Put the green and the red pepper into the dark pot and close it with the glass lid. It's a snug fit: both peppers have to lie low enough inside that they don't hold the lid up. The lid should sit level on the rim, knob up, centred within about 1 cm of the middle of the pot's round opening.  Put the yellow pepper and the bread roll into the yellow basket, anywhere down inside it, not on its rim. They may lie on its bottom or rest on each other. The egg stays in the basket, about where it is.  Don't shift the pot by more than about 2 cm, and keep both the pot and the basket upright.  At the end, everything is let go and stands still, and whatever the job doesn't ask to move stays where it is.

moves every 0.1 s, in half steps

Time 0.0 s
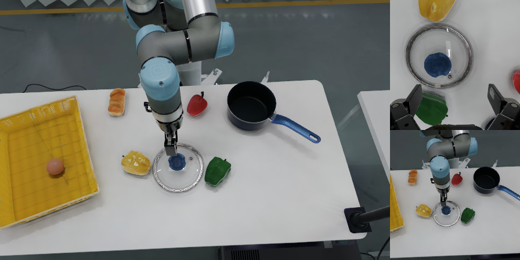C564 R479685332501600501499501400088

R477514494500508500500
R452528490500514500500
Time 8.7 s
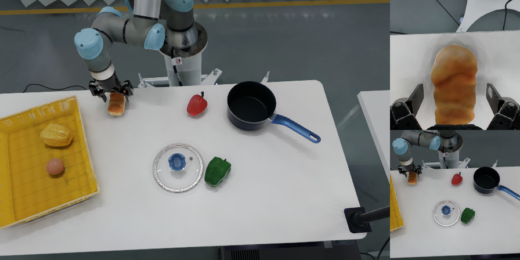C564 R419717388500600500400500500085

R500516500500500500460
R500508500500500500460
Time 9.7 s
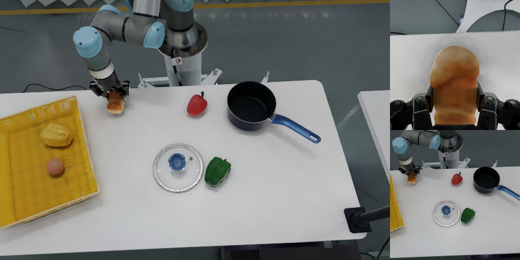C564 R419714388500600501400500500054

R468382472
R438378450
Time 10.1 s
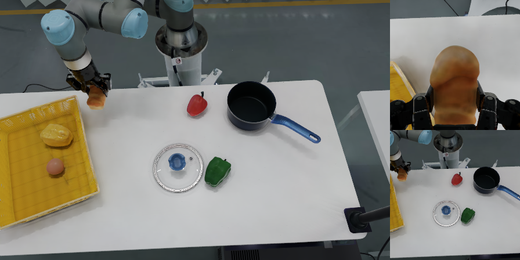C564 R407693378500600500400500500054

R391442412
R385464410
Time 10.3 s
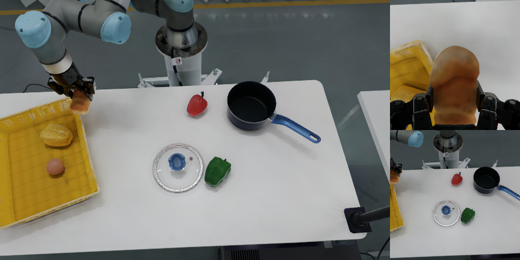C564 R397688370500600500400500500054

R383474406
R380486407
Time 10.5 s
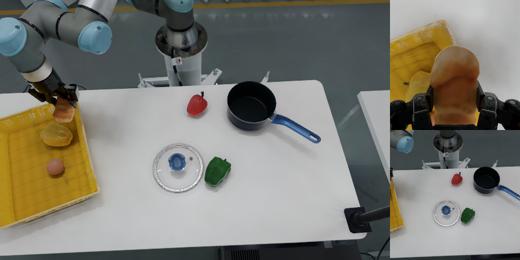C564 R386686361500600500400500500054

R380490404
R382506408
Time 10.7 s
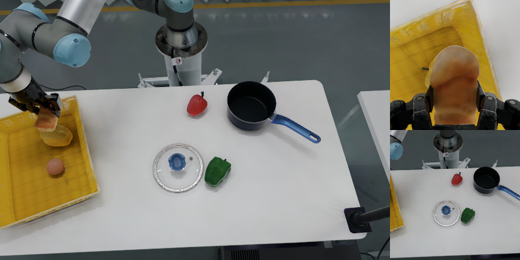C564 R375685352500600500400500500054

R382518408
R391552415
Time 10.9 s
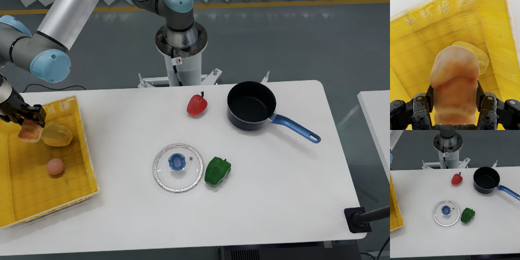C564 R364688344500600500400500500054

R400574420
R428602442
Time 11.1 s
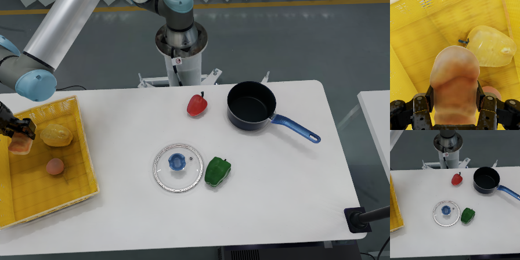C564 R357693339500600500400500500054

R449610462
R477600484
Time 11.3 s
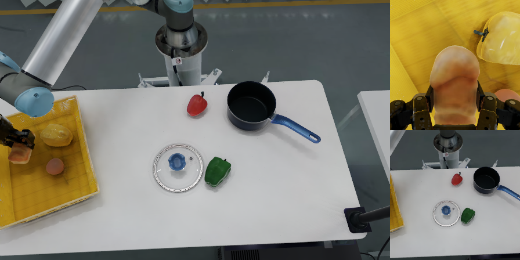C564 R352705334500600500400500500054

R489578491
R497552497
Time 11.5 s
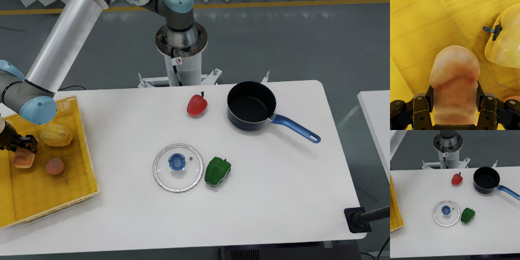C564 R351710333500600500400500500054

R498540499
R500522500500500500518
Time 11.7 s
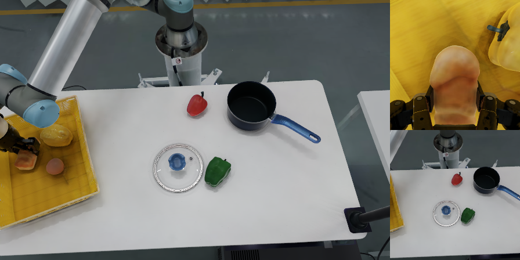C564 R351714333500600500400500500054

R499512502500500500518
R500504500500500500518
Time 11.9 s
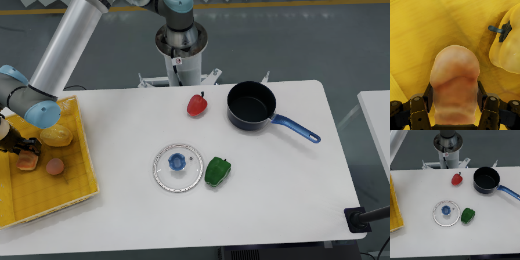C564 R351715333500600500400500500058

R500502500500500500513
hold
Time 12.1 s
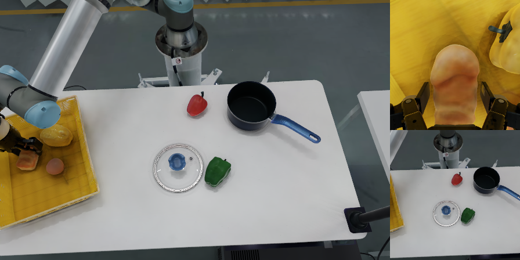C564 R351715333500600500400500500071

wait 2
R500484500
R500468500
R506438502
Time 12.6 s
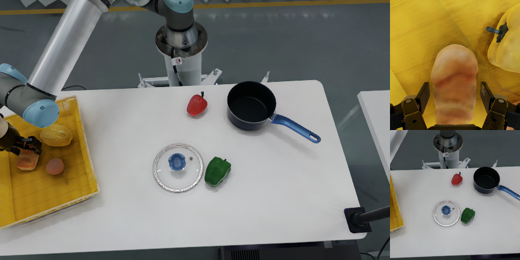C564 R351713334500600501400500500071

R513418503
R556414517500502500500
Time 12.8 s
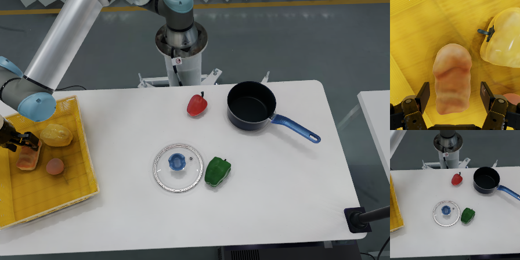C564 R353705334500600501400500500071

R593422528500504500500
R630444543500506500506
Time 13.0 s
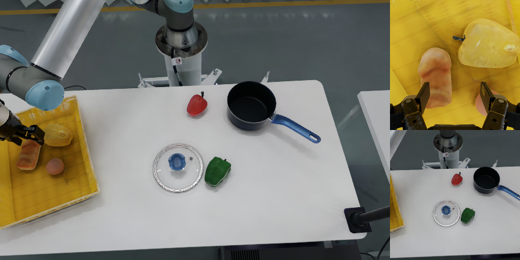C564 R362699337500600501400500502071

R636462545499508502506
R643482548499508502509
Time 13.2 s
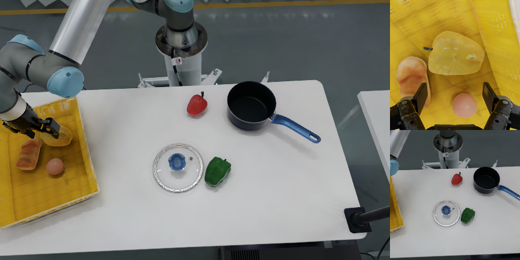C564 R372697341500600501400500503077

R643490548499510502500
R646496548498510499507
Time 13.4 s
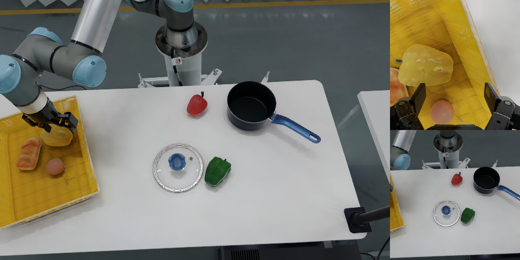C564 R385696345500600501400500506080

R646498548498512499500
R645500547498512499508
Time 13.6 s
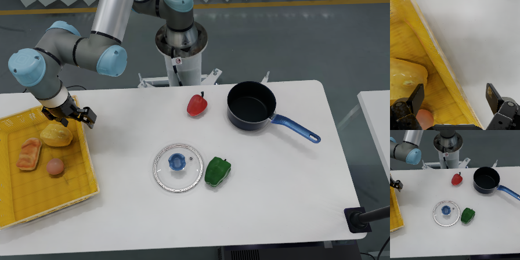C564 R402696351500600500401500511084

R646502548500512500500
R646502548500512500500
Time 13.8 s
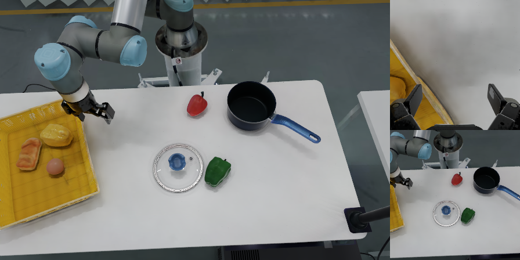C564 R415697356500600501401500515088

R646500548500512500500
R645500547499512502500
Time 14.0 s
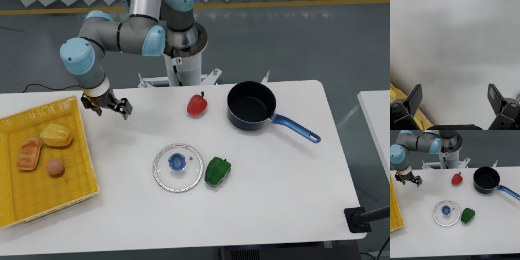C564 R426697359500600501402500518088

R645502547499512502500
R645502549499510502500
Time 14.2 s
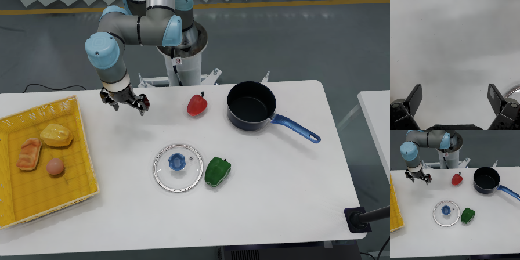C564 R442698364500600501403500523088

R645502549498510499500
R645502549498510499500
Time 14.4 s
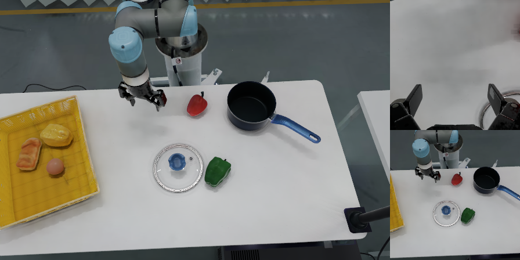C564 R456698369500600500403500526088

R646504548498512499500
R646506548500510500500
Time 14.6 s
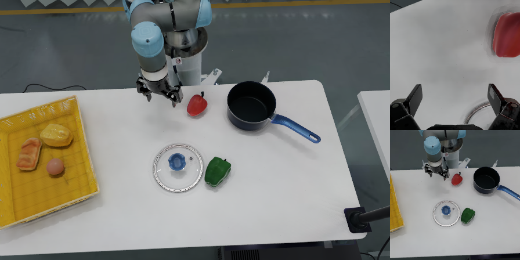C564 R466699373500600500404500529088

R643510548500508500500
R631514544500506500500
